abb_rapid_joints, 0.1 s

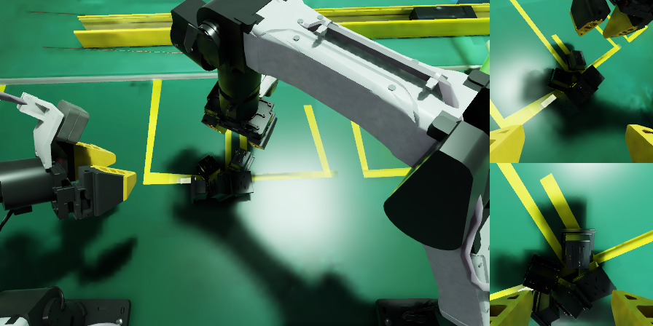R joints 47 132 126 -83 -1 73, 304 23 108, -1 2 -100, -43 -90 -2, 53. L joints 3 51 38 -45 47 18, 213 200 172, 41 -71 -57, -59 -68 43, 71. Camera 52 13 563, 39 0 -92, 0 -100 0
T_ROB_R: MoveAbsJ [46.9,132.1,125.9,-83.2,-0.6,72.6], vmax, fine, tool0;
T_ROB_R: g_MoveTo 53.4;
T_ROB_L: MoveAbsJ [3.3,50.6,37.9,-44.9,47.4,17.7], vmax, fine, tool0;
T_ROB_L: g_MoveTo 70.6;

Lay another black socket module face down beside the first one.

T_ROB_R: MoveAbsJ [47.9,130.9,123.8,-83.0,0.1,73.1], vmax, fine, tool0;
T_ROB_R: g_MoveTo 53.5;
T_ROB_L: g_MoveTo 70.1;
